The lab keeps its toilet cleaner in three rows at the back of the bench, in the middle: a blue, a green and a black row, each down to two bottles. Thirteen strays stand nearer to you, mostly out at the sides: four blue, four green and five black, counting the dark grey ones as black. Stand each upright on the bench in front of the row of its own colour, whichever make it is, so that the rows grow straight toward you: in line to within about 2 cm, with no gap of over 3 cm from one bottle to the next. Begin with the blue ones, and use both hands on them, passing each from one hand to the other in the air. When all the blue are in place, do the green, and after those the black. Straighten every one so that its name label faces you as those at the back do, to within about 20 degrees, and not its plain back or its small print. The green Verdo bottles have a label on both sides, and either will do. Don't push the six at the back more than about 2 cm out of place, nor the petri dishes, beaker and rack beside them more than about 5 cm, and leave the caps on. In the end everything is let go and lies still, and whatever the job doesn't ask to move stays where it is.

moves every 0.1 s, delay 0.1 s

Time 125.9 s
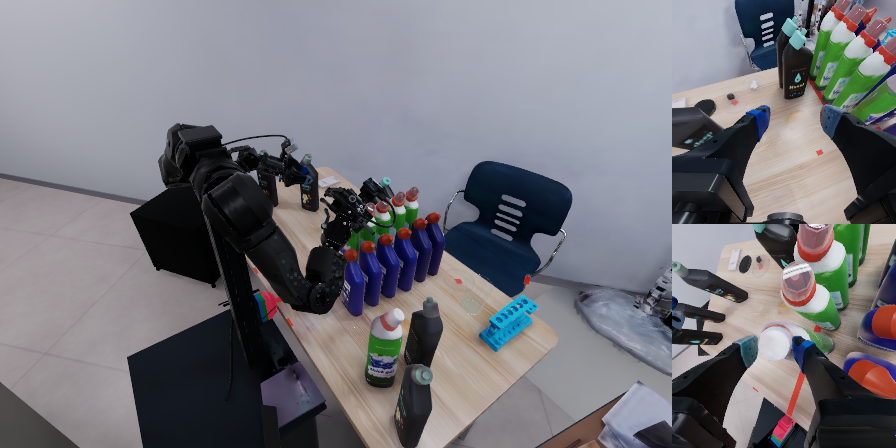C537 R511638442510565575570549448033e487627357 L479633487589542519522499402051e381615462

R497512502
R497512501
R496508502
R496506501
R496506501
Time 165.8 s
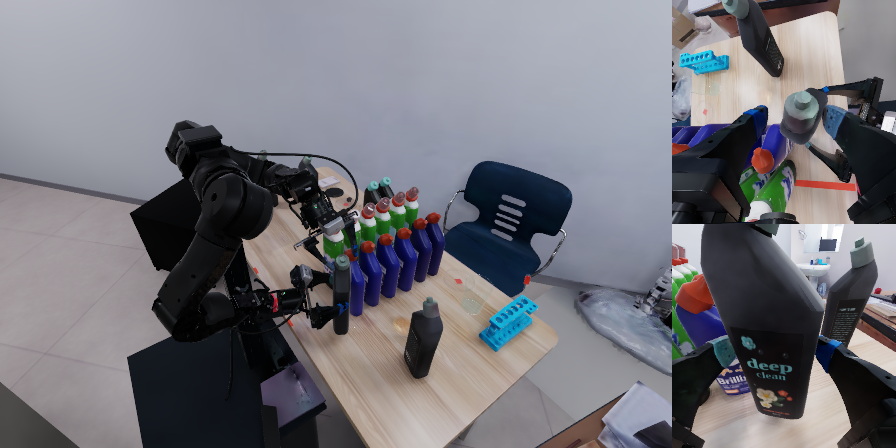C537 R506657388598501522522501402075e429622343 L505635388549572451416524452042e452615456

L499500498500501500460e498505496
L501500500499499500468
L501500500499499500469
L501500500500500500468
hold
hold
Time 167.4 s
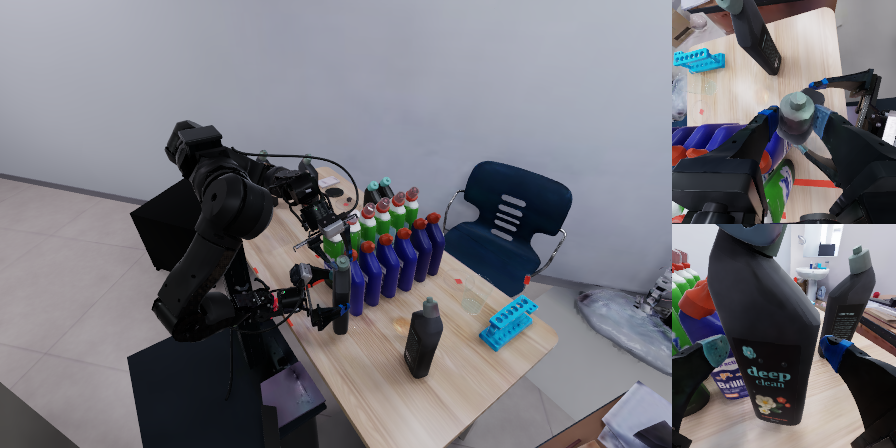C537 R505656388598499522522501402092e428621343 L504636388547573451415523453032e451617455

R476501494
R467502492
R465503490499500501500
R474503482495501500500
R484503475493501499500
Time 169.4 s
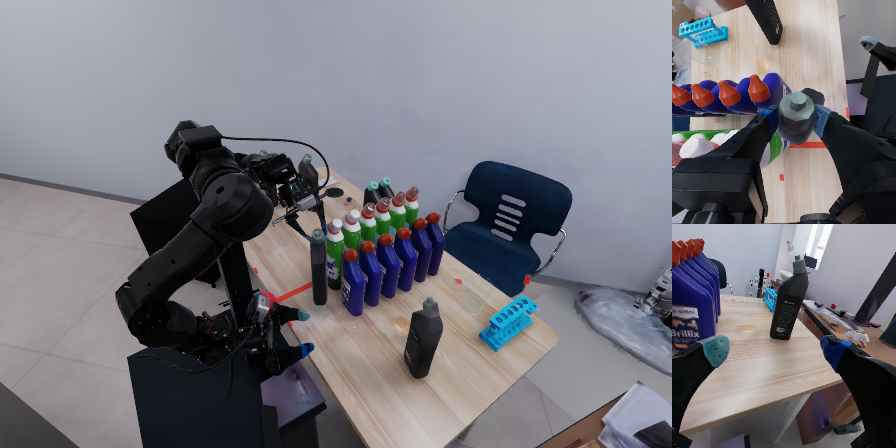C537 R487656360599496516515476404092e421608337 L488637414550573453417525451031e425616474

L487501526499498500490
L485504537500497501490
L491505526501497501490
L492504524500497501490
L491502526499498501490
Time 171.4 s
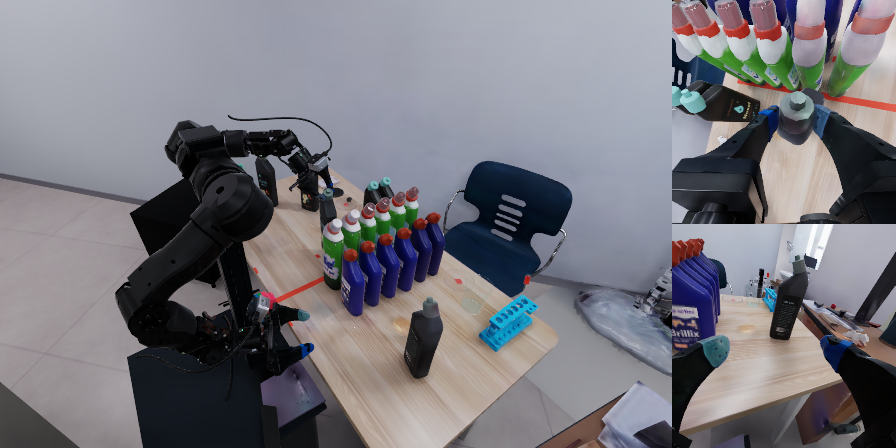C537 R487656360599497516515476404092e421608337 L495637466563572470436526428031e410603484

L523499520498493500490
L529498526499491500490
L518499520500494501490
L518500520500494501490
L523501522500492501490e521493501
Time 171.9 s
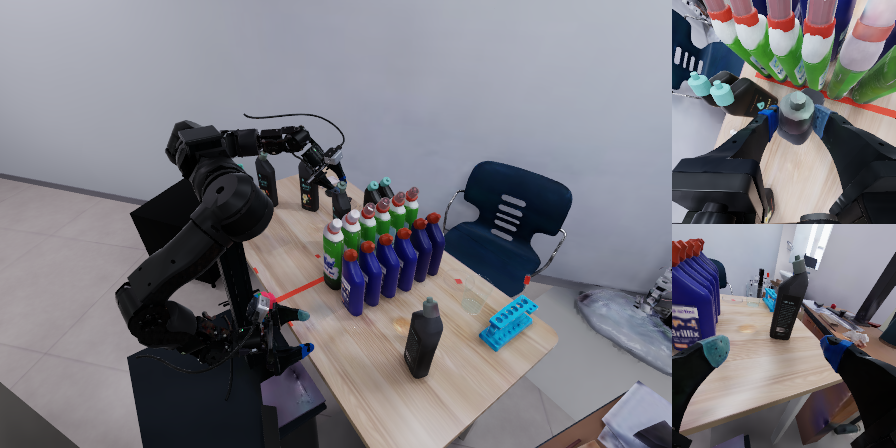C537 R487656360599497516515476404092e421608337 L506637474565571475443525422031e418603484

L530499526500491500490e526491500
L518498520500494500490
L516500517500494500490
L516503516499494501490
L518502517500494500490
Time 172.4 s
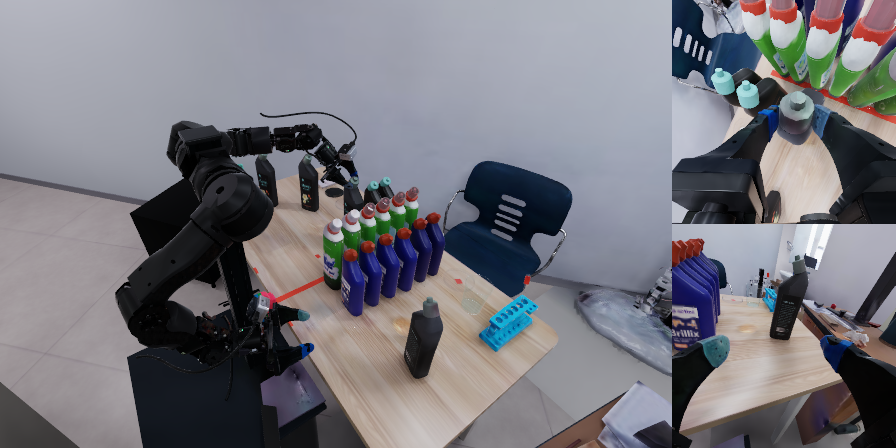C537 R487656360599497516515476404092e421608337 L516638482567572483452525416031e427601483

L511499513500496499490
L504505508e504493501
L501510504e502495501
L499511505
L499509506
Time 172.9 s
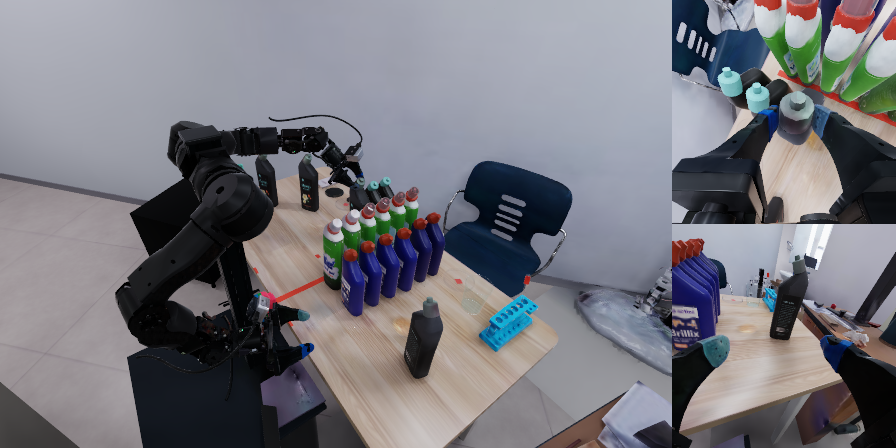C537 R487656360599497516515476404092e421608337 L519640485569571485454526415031e431601482

L500509503
L500509502
L499509503
L499509504
L498507503
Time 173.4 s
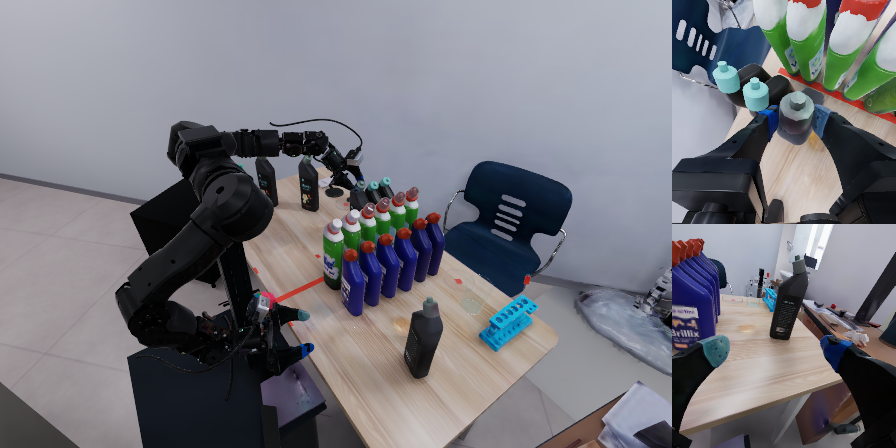C537 R487656360599497516515476404092e421608337 L520644485569571485455526415031e432601482

L499503502
L498503502
L498503502
L498503502
L498503502
L498503502
L498503502
L498503502
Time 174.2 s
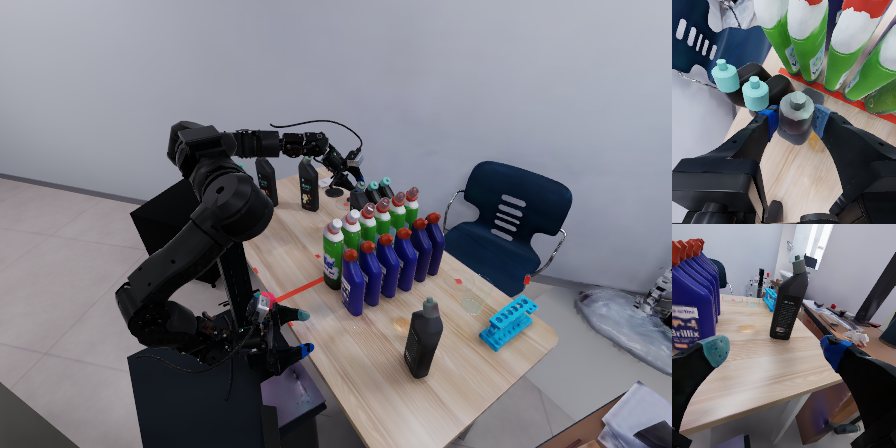C537 R487656360599497516515476404092e421608337 L520644485569570485455526415031e432602481

L498503501
L498503500
L498502500
L499502500
L499502499
L499502500
hold
L499501500500500501519
L500500500500500501519
L500501501500500501516
L499501502
hold
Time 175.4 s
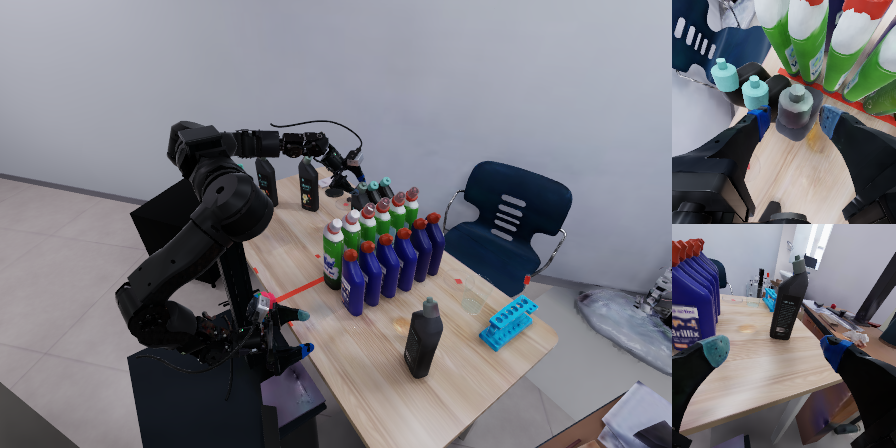C537 R487656360599497516515476404092e421608336 L520644486569570484456525414049e431601482

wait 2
R515496501497501501494 L491491502
R529491501495502501494 L482481504
R524488503497500499495 L486483504
R524487504498500499488 L490488501
R531487503496502500489e503503499 L488491496499501499500
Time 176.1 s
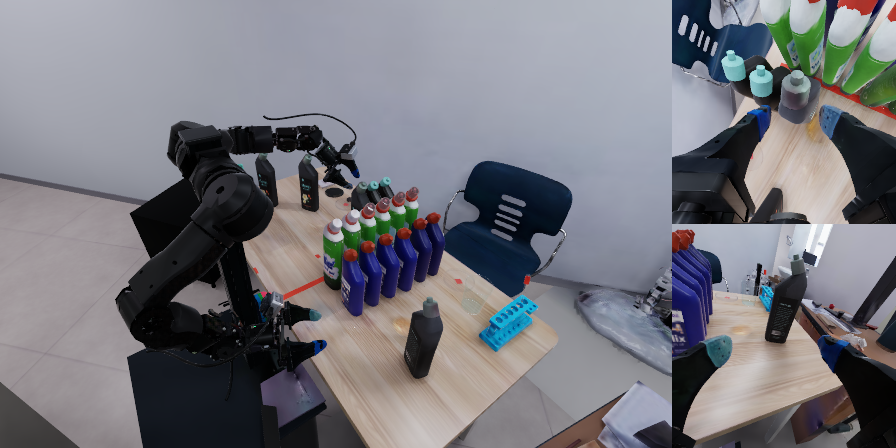C537 R496655360599501514514471405082e423608334 L515639486568571484455525414049e426600484

R538483503495502499494e503505501 L485490497
R526486502497502498500 L490494500
R525486503497502498490 L488500488497502499500
R531487503496502500490 L483503479494504498500
R538482504496502499494e508513504 L478505473493506498500
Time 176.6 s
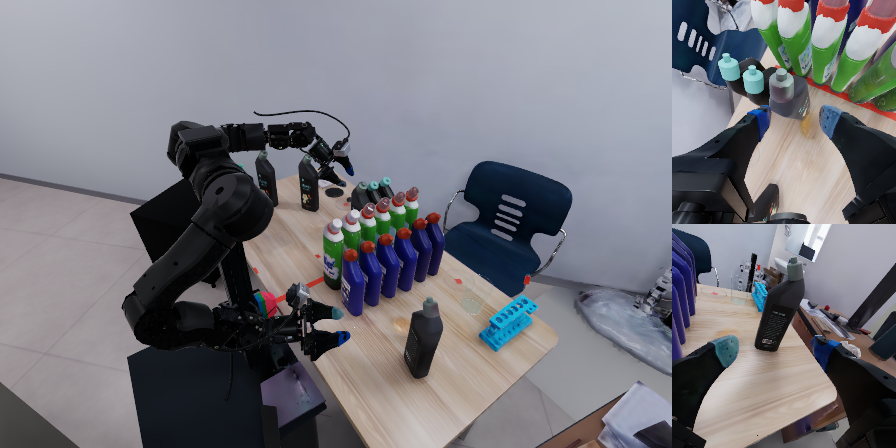C537 R510651360599505510511463408068e426610334 L508636482569569479452523415049e419599485

R526485504497501498500e498511511 L486502483495504498500
R525486501498502499490 L486503480495504498510
R531487501496502500490 L482503475494505497510
R538481504495502499494e516518505 L476507468493506498506
R526485505498501498500e507516511 L485505479495504499500
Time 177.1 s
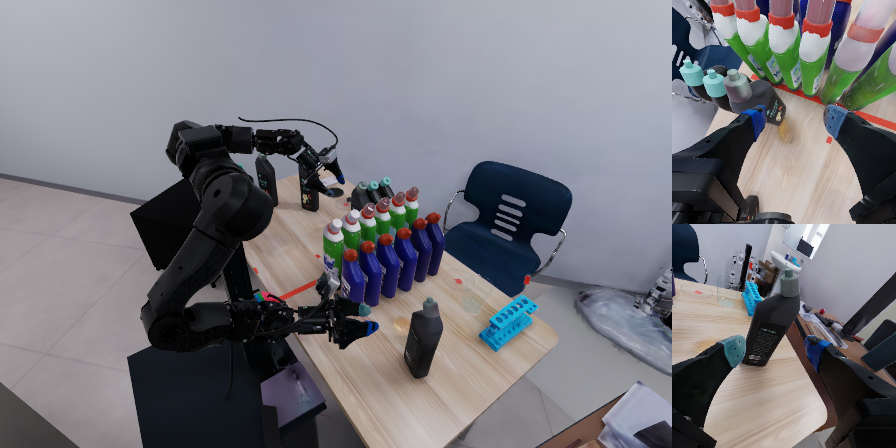C537 R525646361599507507510454412059e431616334 L499638470570564467445517418058e410599485

R524487503499502498500 L485504479495504499509
R529490502497502500500 L481504474494505498509
R536486503497501499500 L475507468493507498506
R523488503e514513506 L484506480495504499500
R509494502e502508509 L484506481495504499508
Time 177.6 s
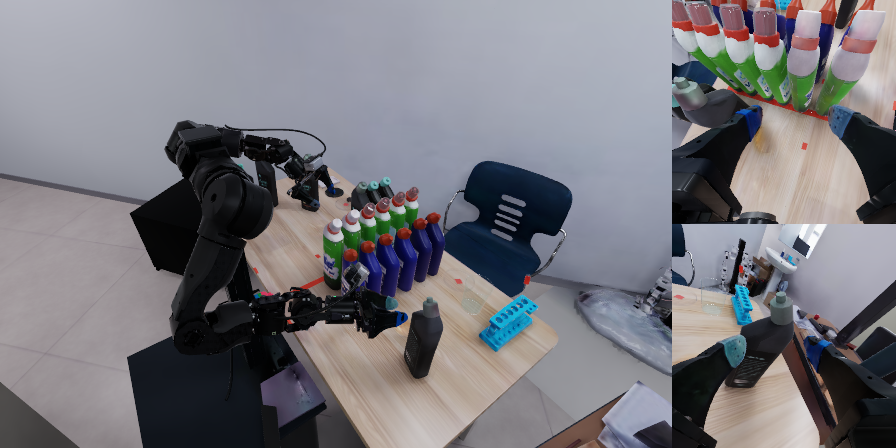C537 R538640362600506505508451413059e437622336 L491640459568558455438512422067e403599484

L481505475494505498508
L475508468493507498500
R501498500 L484505479495504499500
L484505480495503500507
L481504475494504498507
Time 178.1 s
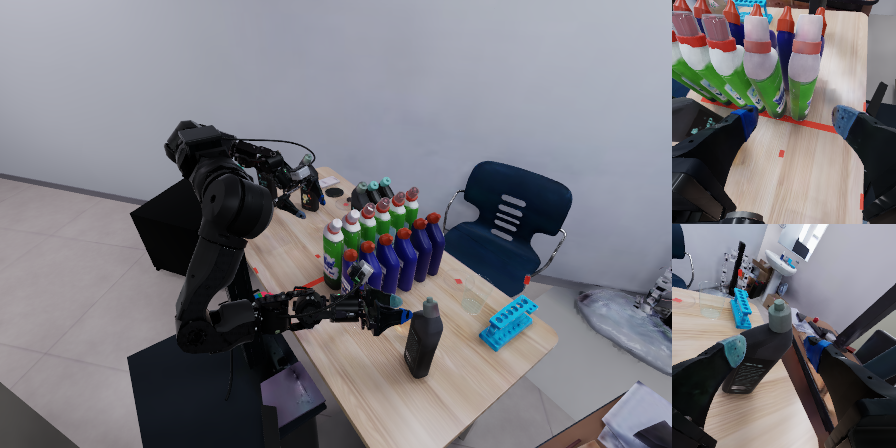C537 R538641362600507505507452413059e438623338 L484641448567551445433508426077e398599483

L475507468492507498500
L484505480495504499500
Re498503505 L485505481495504500508
Re498503505 L483504477495505498508
L479506474494505499505
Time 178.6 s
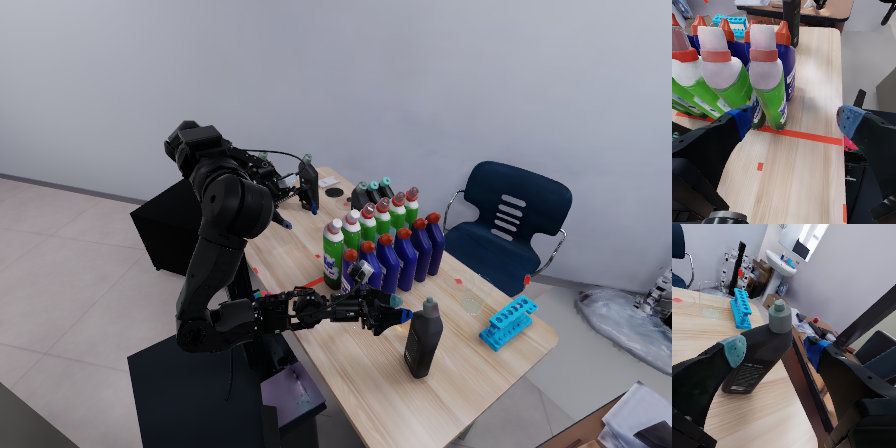C537 R538641362600507504507452413059e437624339 L475643436562543435426504433088e395599482

L483504479495504499500
L488504483496503499505
L492503486497502500505e496509495
L494504487497501500500e496509495
L497501489497501499500
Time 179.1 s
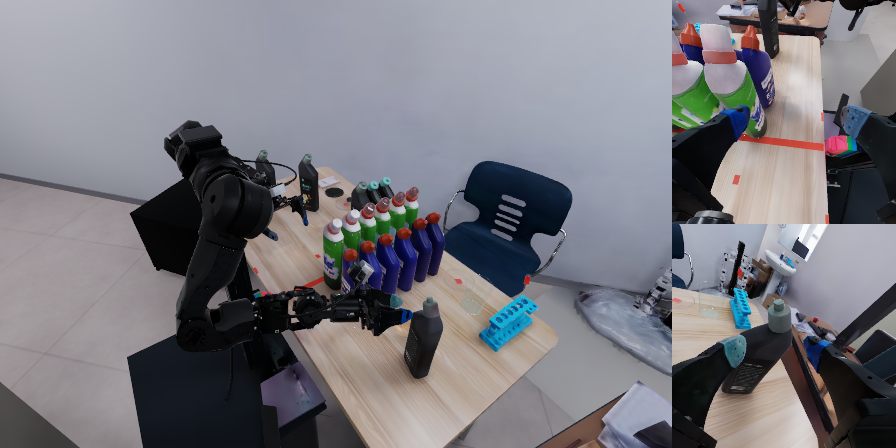C537 R538641362600507505507452413059e437624339 L469645428560538429423502436093e393600481

L496502491
L497502492498501500500
L496502491
L496501491498501500500
L496501493498501500500
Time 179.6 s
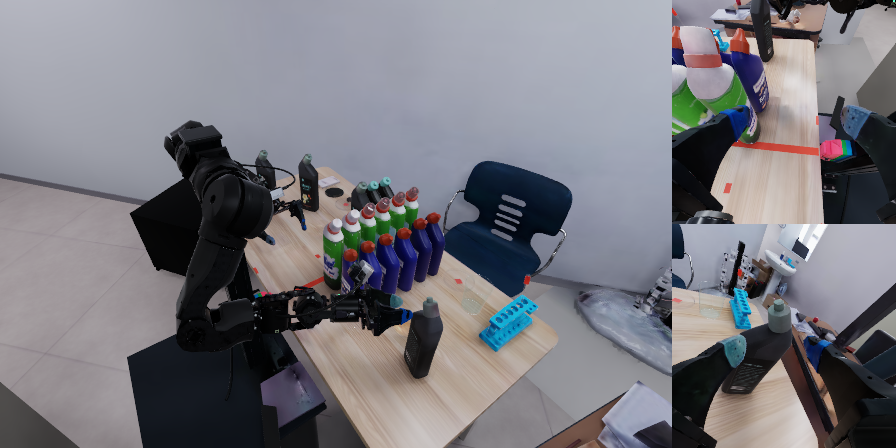C537 R538641362600507505507452413059e437624339 L468646425558537428422501438093e393602480

L498500495
L499501498
L500501498
L499500498
hold
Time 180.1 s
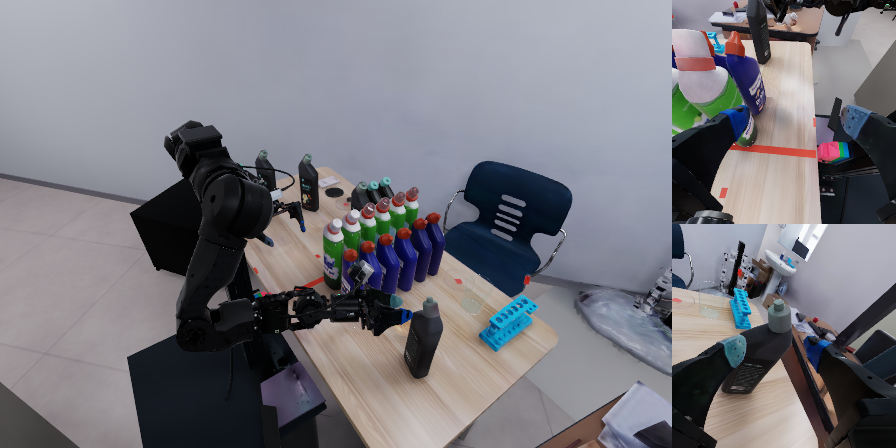C537 R538641362600507505507452413059e438624339 L468646424558536427421500438093e393603480

hold
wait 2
R513500501499501500500
R526501501
R533501502
R530502502
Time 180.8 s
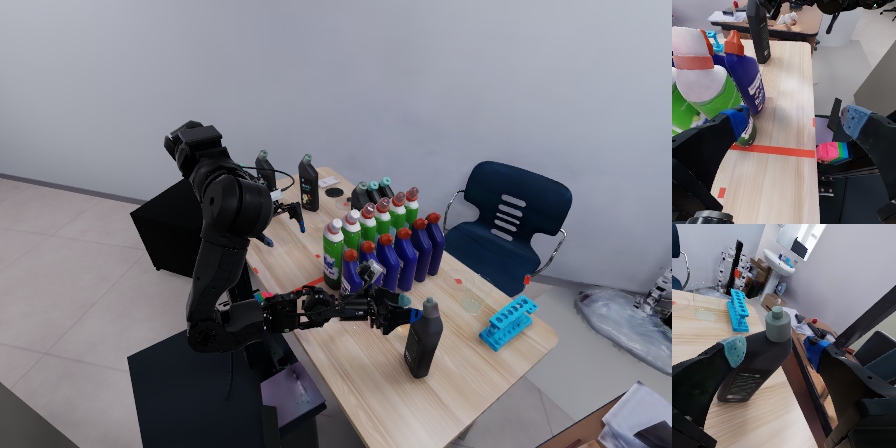C537 R546641362600506504506451413059e443627340 L467646423558536427422500438093e393603480

R525502501
R514502500
R505502501500500501460
R501503501500500501460
R500502502500499500460
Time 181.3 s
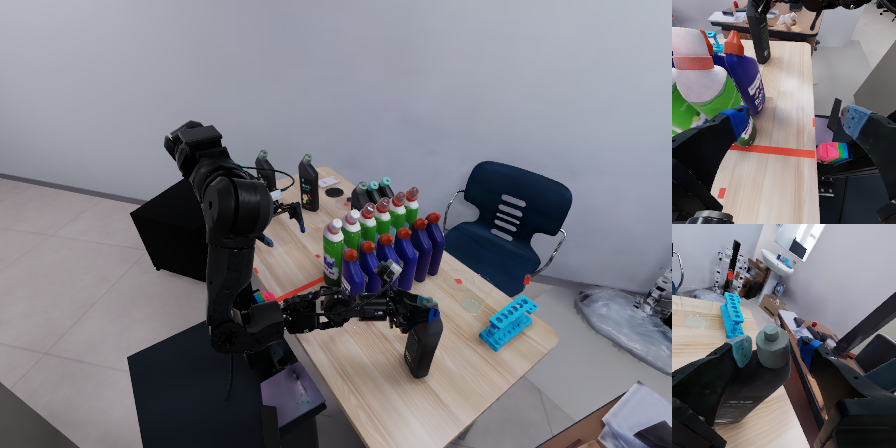C537 R552641362600506503506451413031e450629341 L467646423558535427421500438093e393603480

R500502501500499500469
R500502500500500501470
R500502500500500501470
R500486501
R500471501
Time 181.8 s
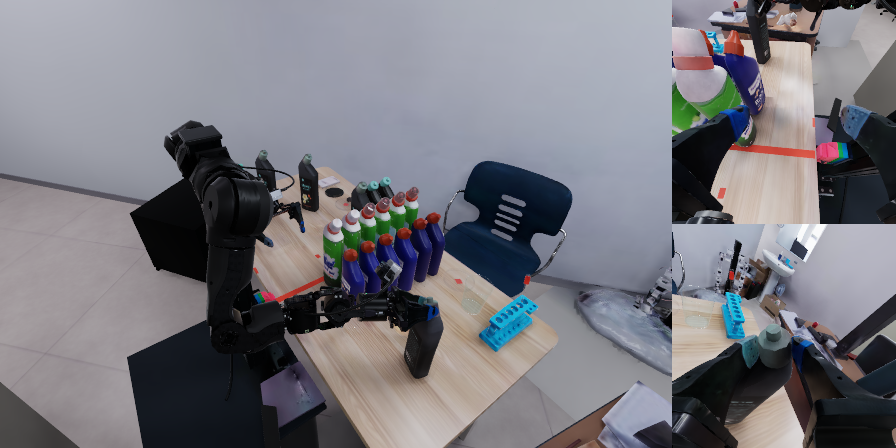C537 R552641362600508503507451413031e450629341 L467646423558535427421500438093e393603480

R500473502
R501476500500500494490
R503480499499500493490
R502483499499500494490
R503483499499500494490
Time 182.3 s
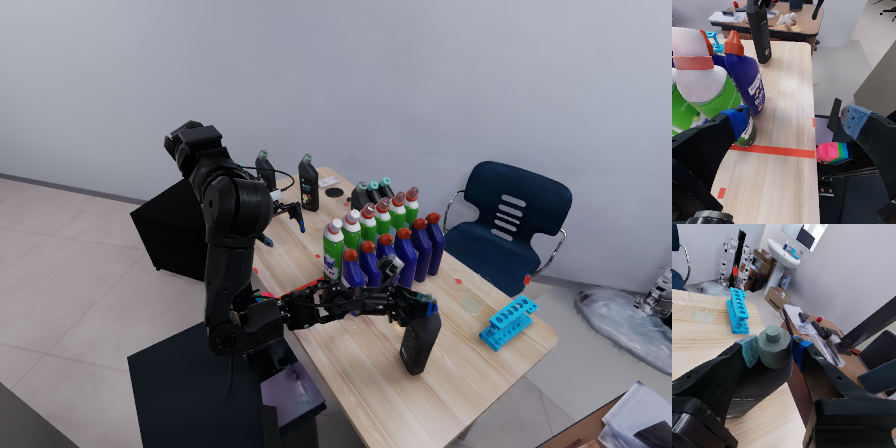C537 R551639363599513504510452413031e450628339 L467646423558535427421500438093e393603480

R503483499499500494490
R502486500500500495490
R501492501500500497490
R501496500
R501498500
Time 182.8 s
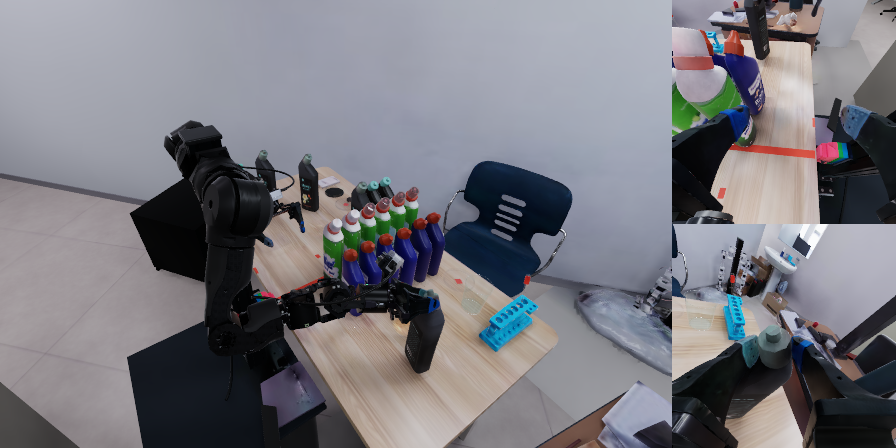C537 R552635363600509504508451413031e450628339 L467646423558535427421500438093e393603480

hold
hold
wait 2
R499493501500498500490
R497485501500496500490
R493485504500489500490
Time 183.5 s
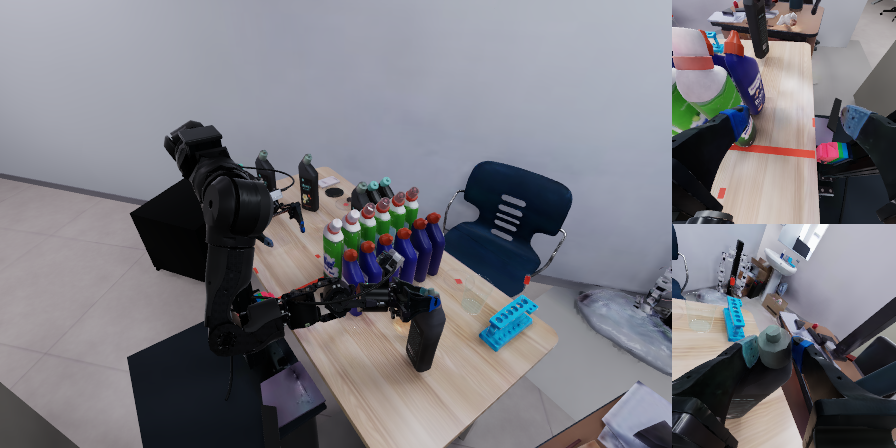C537 R552632363599508506510451413031e449626337 L467646423558535427421500438093e393603480

R489490507500483500490
R484496509499481501490
R480497509499481501490
R478497511500480501490
R477498511500481501490
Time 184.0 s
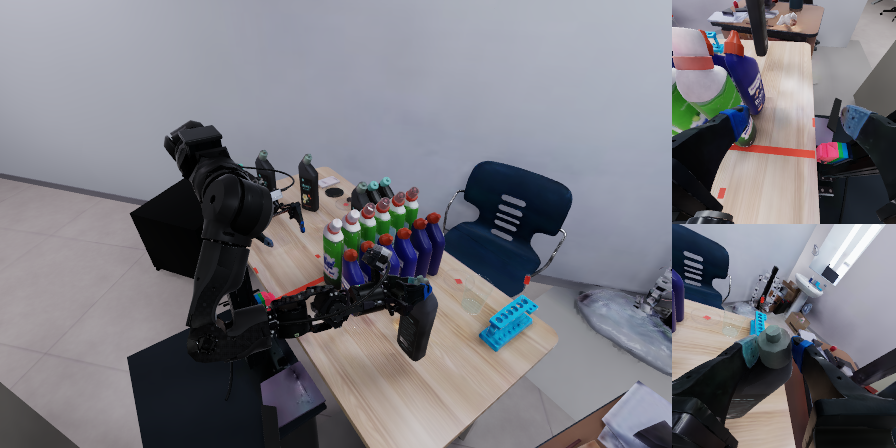C537 R544628368592507538536451421031e446619329 L467646423558535427421500438093e393603480

R475499511500481502490
R474499512501481502490
R473499512501481502490
R474499512501481502490
R474500511501482502490
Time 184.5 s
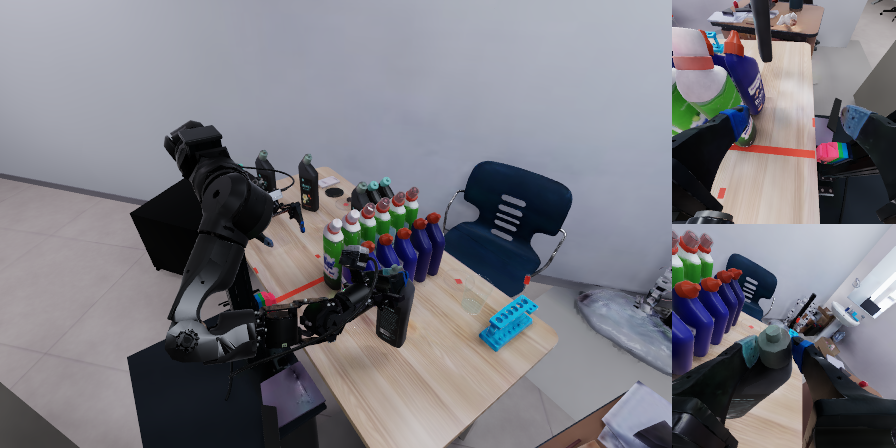C537 R531626376573507568561450439031e444610324 L467646423558535427421500438093e393603480

R475501511501482502490
R475502511501482503490
R475502511501482503490
R476502511501482503490
R476502512501482503490
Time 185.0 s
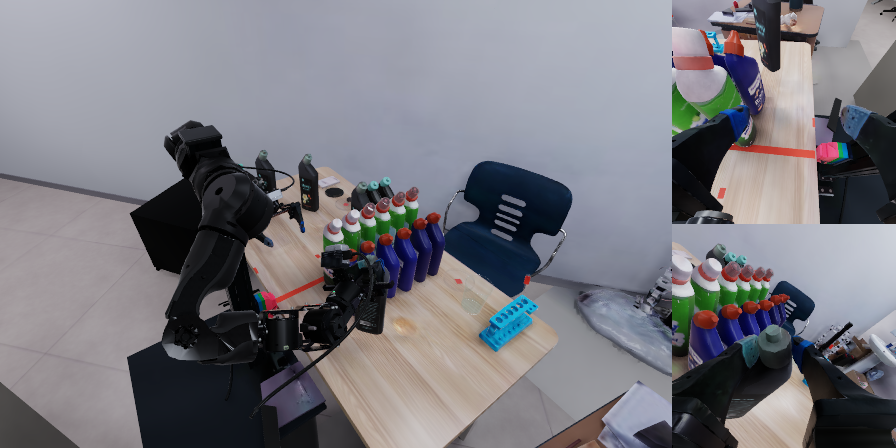C537 R518625384545508589578449465030e447604320 L467646423558535427421500438093e393603480

R476503514501482504490
R476503515502482504490
R476504515502482504490e522488493
R477504515502483504490e525487494
R476505516501482504490
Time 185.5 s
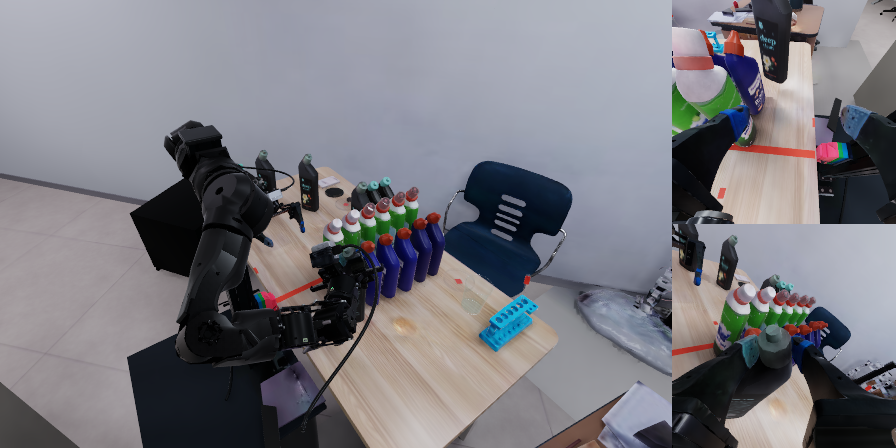C537 R505626392512508599586449494030e456600317 L467646423558535427421500438093e393603480

R476506517501482504490
R477504518501483504490
R476503519502483504490
R474504521501482504490e532496506
R472504522501482504490e531500509
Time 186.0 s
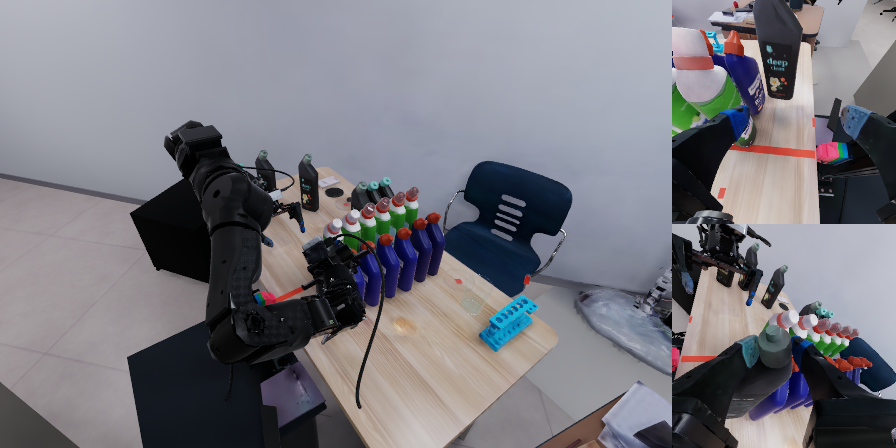C537 R491629402477509597583450524030e469599318 L467646423558535427421500438093e393603480

R484502514501490503490
R484501515502492504490
R480502518501491504490
R477501519501490505490
R486498512502494505490
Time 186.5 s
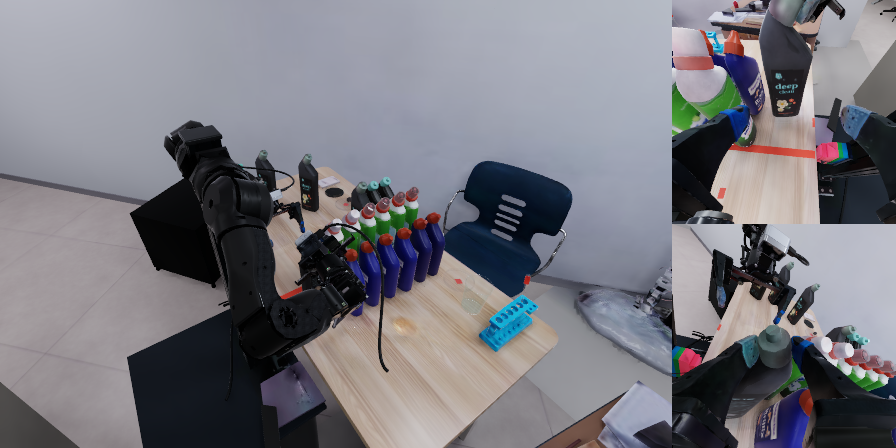C537 R481632409457511589575450543030e477602322 L467646423558535427421500438093e393603480

R490497511503496504490e507506506
R489499510502496504490e508505506
R489500510501496505490
R490499509500497505490
R492498508501498505490
